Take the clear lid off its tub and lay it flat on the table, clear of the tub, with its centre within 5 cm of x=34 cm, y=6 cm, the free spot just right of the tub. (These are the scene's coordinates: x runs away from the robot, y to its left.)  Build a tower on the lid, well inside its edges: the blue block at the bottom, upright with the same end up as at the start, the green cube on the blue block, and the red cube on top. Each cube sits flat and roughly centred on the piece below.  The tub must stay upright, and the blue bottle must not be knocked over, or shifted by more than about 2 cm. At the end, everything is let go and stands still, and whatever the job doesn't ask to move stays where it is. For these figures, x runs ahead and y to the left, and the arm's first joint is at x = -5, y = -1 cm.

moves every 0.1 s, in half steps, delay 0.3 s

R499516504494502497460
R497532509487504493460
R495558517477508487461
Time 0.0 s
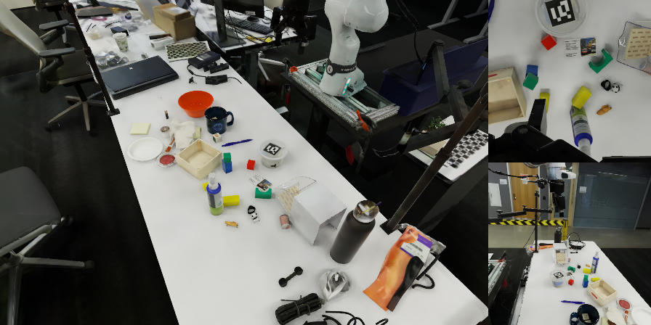C547 R533593452493599486564494424088e623511545

R492578523468510484470
R494570521470508485480
R495574523467508485489
R498576520464508486500
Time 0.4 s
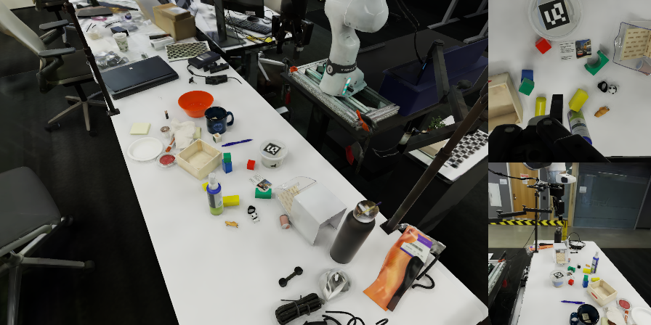C547 R532599454498598480561485422056e622511546

R499570516467508488500
R496578519466508487500
R493582519464508486500
R493574516468508487500
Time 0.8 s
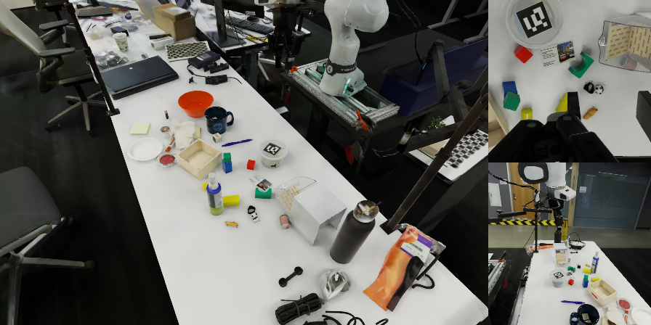C547 R532611458505593465555468423045e619511548

R489578520468510487500
R489582520468510487500
R489574517470510488500
R485582522470510488500
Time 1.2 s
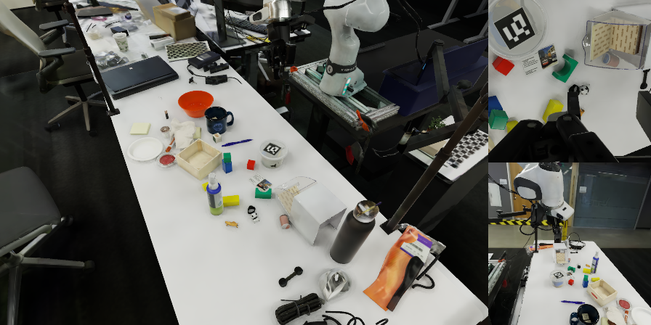C547 R531622461511586449547451427045e613510549

R484586523468510487500
R485578519473508488500
R486582520471508487500
R485584519468508484500
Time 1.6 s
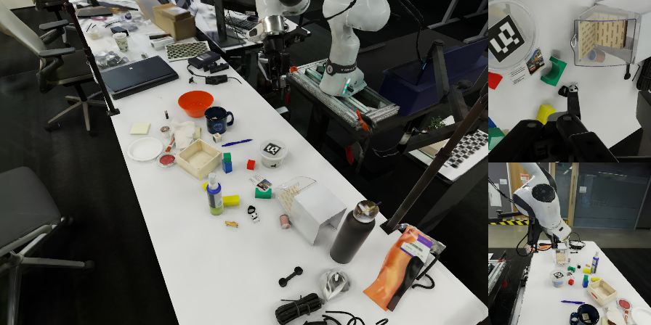C547 R530633465514575435538435434045e603510546

R481574515470508485500
R472582518470508485500
R467588521468510487500
R467584521473508488500
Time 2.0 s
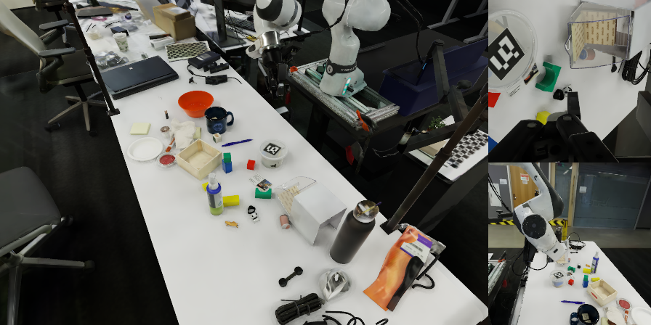C547 R532644468516562423528423443045e591511536

R467594526471510487500
R470596526470510485500
R470588524471508487500
R474584522473508488500
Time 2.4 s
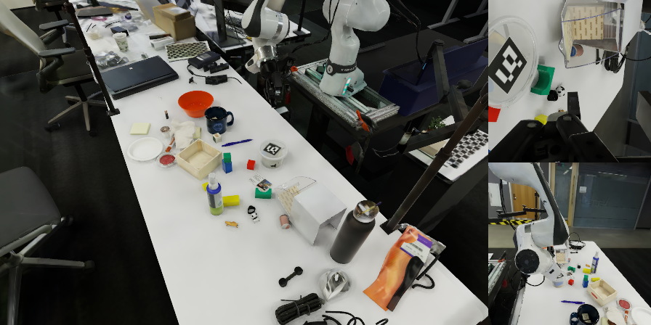C547 R530654472517549414519413454045e574518523

R475574515474506489500
R478562509477506492500
R480550506480504495500
R480538503481504496500
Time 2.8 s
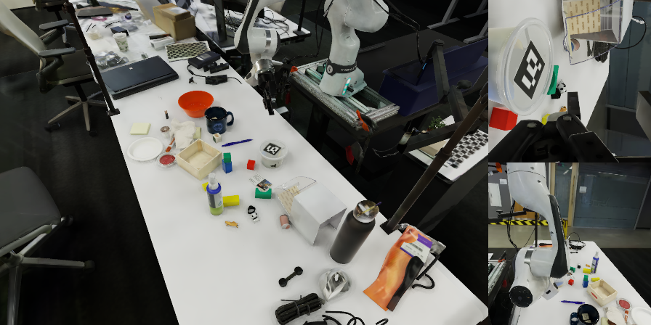C547 R529665476516536408510407465045e556531513

R482524499486504498500
R482516499487504499500
R482514499487504499500
R483512501487506499500
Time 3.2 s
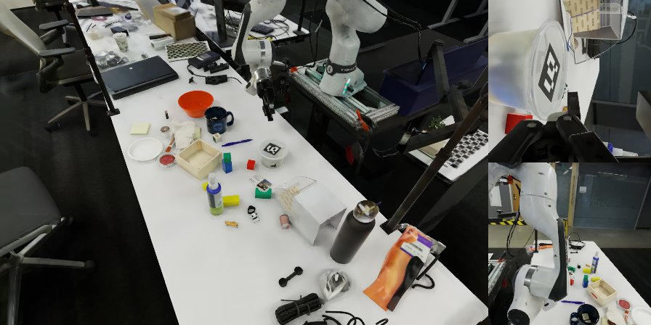C547 R528673477516529406505404472045e545541511

R484514502487506499500
R484514502487506499500
R486508500490504502500
R486504498492504503500
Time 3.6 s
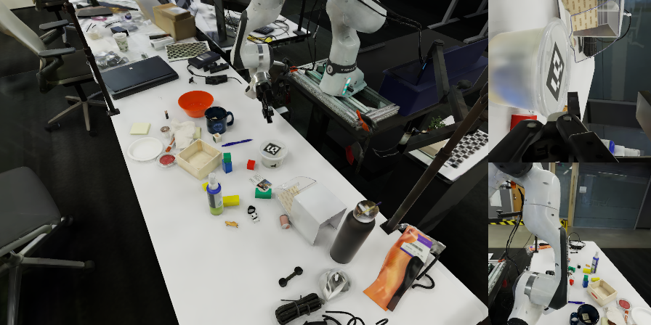C547 R527675478516525404503403475045e542546511

R487498496493504502500
R486494495494504503500
R486494495494504503500
R487494496494504503500
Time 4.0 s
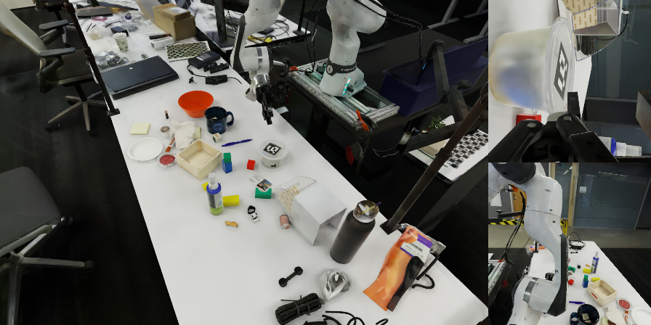C547 R527677479515523404502403477045e539549512

R490496496494502503500
R494498500
hold
hold
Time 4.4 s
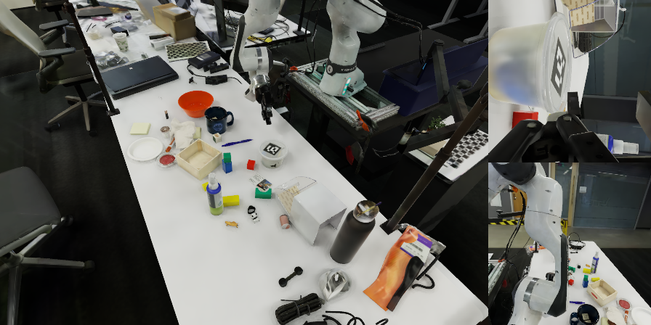C547 R526676478514522403503402478045e539549512

hold
hold
hold
hold
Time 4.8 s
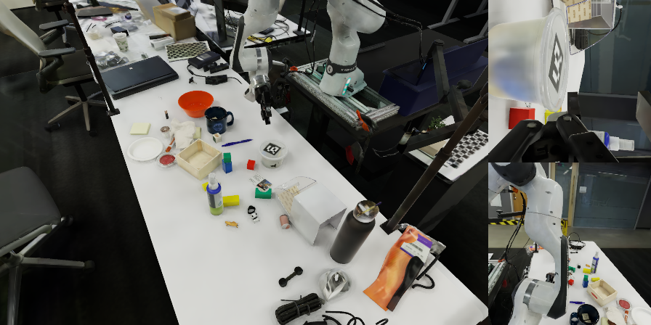C547 R525676478514521403503402480045e538550513

hold
R501514490
R501528479
R503546467
R505558463
R503556470
R503554473
R501546479
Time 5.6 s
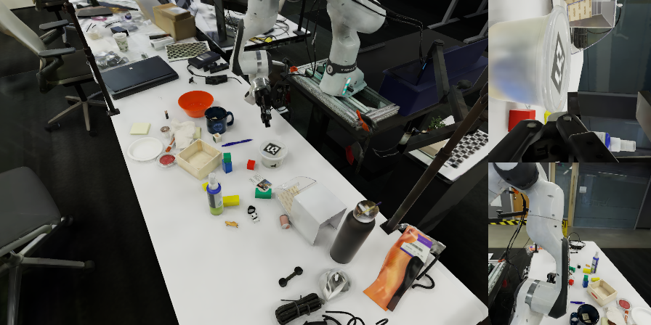C547 R525679474513519403503402481045e537553511

R499536483506498500500
R499528483507498501500
R501524484507498501500
R502520483507500501500
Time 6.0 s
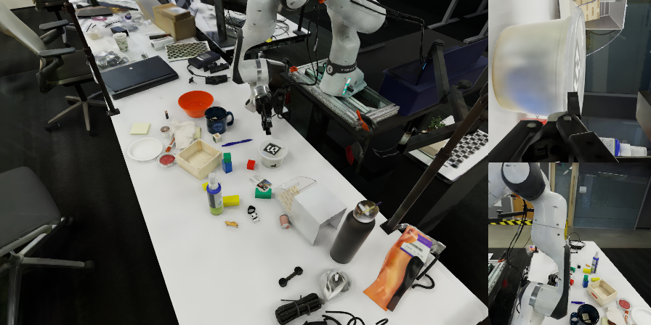C547 R526685470513518402502402482045e535558509

R504518487507498501500
R504516487507498501500
R505514486507498501500
R505514483508498500500
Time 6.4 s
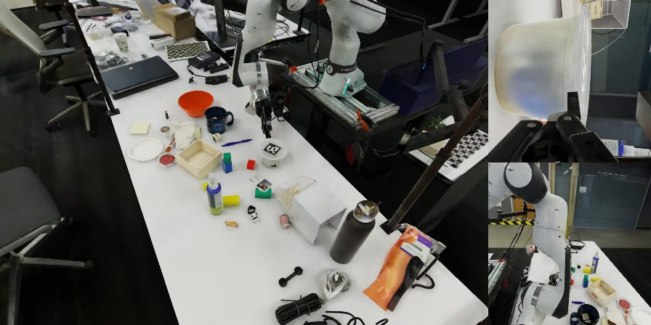C547 R526686467513517402502402483045e535560509

R507514487510498501500
R505514491510498501500
R504512496508498500500
R503510500508498500500
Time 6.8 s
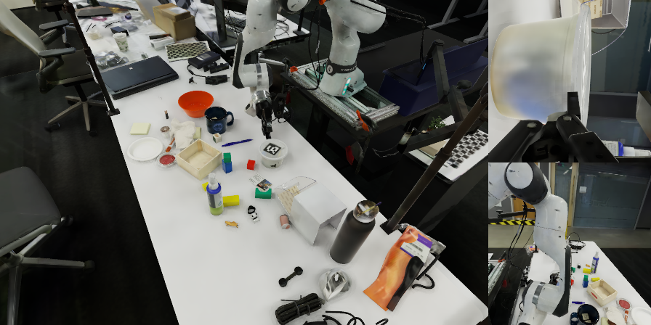C547 R526686465513517402502401483045e535560508

R501510501508498500500
R501510501508498500500
R503506500506498500500
hold
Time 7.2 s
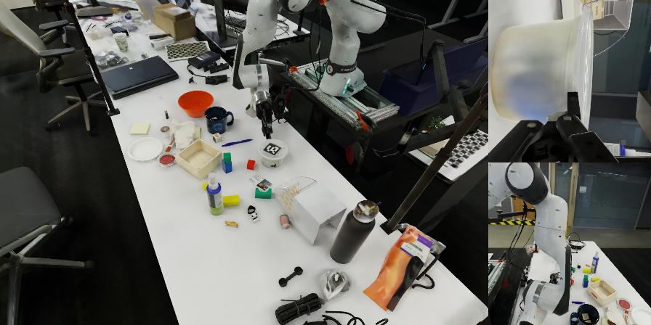C547 R526687465513518403503402482045e535560507

hold
R499496499
R497494500
R497494500
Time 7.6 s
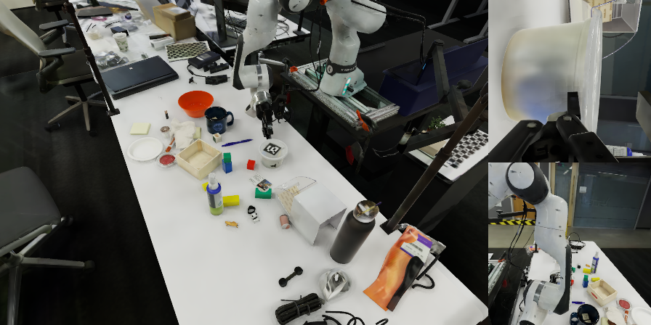C547 R527688465514520403503402480045e536560507

R499496501
hold
hold
hold
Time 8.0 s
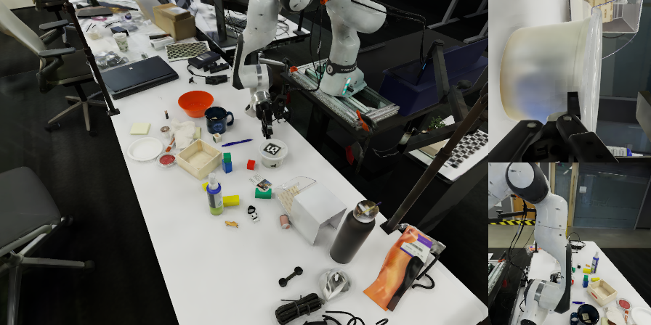C547 R526688464514521403504402480045e536559507

hold
hold
hold
hold
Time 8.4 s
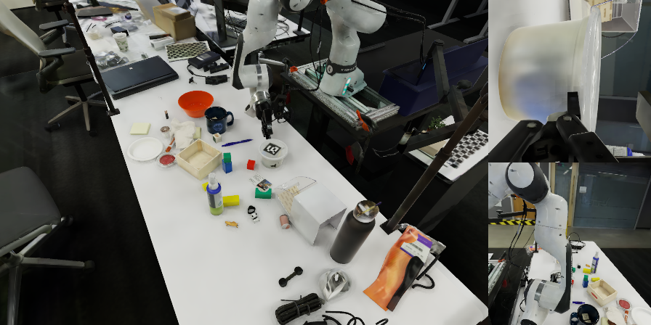C547 R527688464514521403503402480045e536559507

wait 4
R500498500500500500460
R500498500500500500460
R500498500500500500460
R500498500500500500468
R500498500500500500478
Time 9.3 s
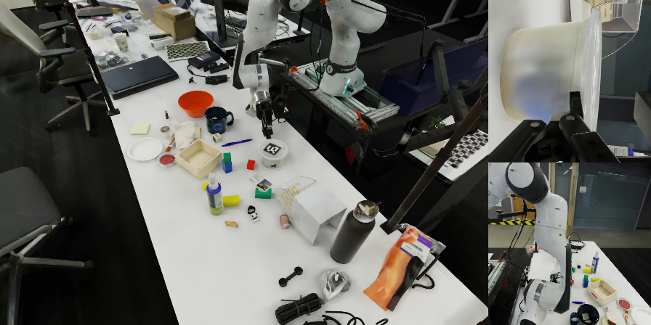C547 R527688465514521403503402479032e536559507

R500500500500500500487
R500500500500500500495
R500500500500500500495
R500500500500500500495
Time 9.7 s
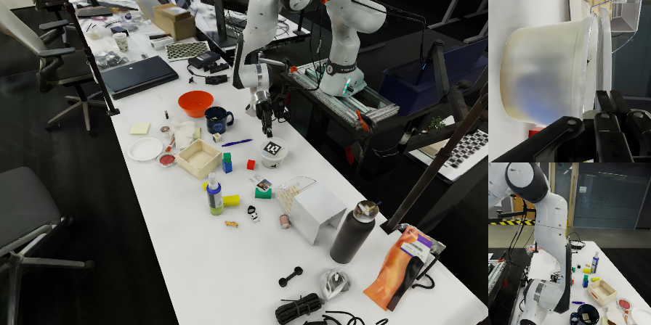C547 R527688465514521403503402480005e536558507

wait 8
R500482500
R500466500
R496452519503496500496
R494444536506492503495
R492452564509484503496
R490462581511478502495
R490476578511478502495
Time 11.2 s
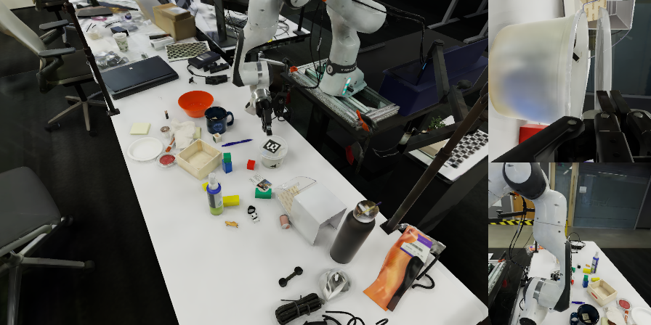C547 R526683466514521403503402479005e537555508

R488486582513478501495
R486492585513476501496
R485496580513474501495
R481498584514474502495
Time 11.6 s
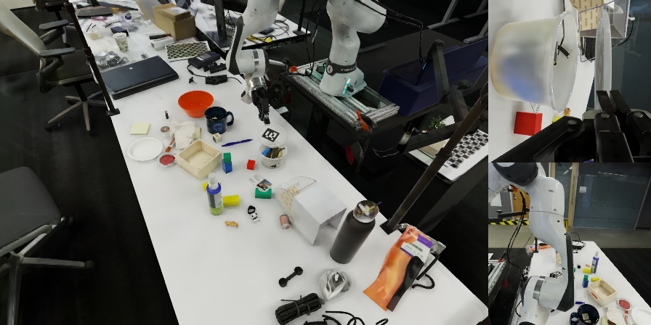C547 R524678478521527406507404474005e539549512

R479498587514472502496
R481500573511476502495
R483518561517476505495
R487534548523476508496
